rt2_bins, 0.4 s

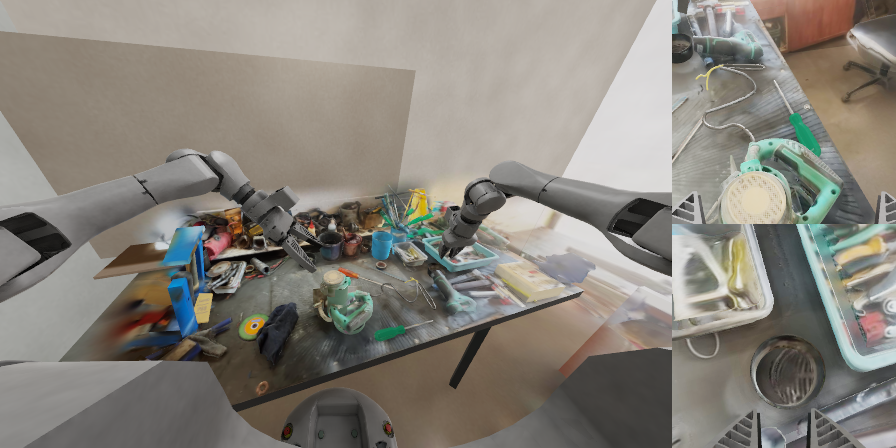R 407 -443 160, 40 -15 -91, -5 -99 14, 29. L 238 74 288, -7 -69 -72, -99 10 0, 105. Base. Camera -228 27 631, 89 -2 -45, -2 -100 1

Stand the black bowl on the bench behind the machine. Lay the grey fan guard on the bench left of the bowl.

0 128 128 128 128 128 128 192 128 128 128 128 128 128 31 142 136 126
